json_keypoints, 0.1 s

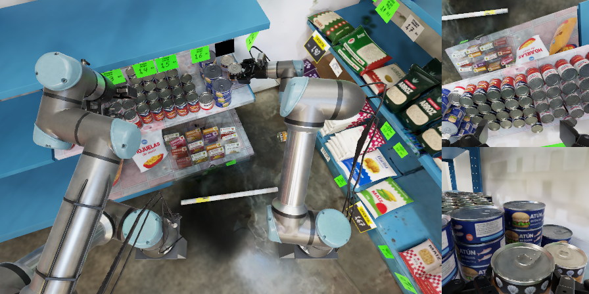R 740 -4 642, 25 92 -31, 97 -26 0, 66. L 367 375 932, 47 1 -88, -3 100 0, 88. Camera -148 40 1589, 45 1 -89, 0 -100 -2
{"right": {"points": [709.7, -113.9, 679.2, 697.9, 7.4, 641.6, 781.1, -15.1, 641.9]}, "left": {"points": [309.6, 373.1, 1037.6, 365.1, 428.4, 932.0, 367.9, 320.9, 932.0]}}

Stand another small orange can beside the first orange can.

{"right": {"points": [708.1, -113.0, 659.3, 715.5, 3.1, 621.8, 759.9, -8.9, 621.8]}}
